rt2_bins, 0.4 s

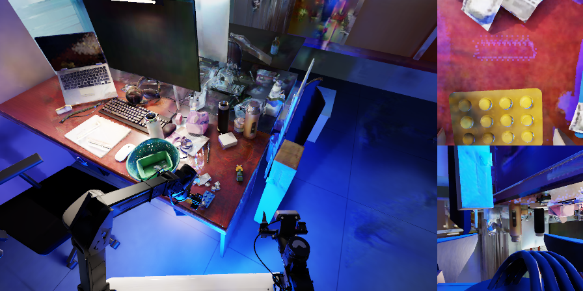R 238 -301 88, 96 1 -27, 0 100 4, 88. L 347 50 13, 23 -10 -97, -44 -90 -1, 77. Camera -58 -69 839, 65 -3 -76, -3 -100 1

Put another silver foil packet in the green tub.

0 128 128 128 128 128 128 0 149 101 170 128 129 94 42
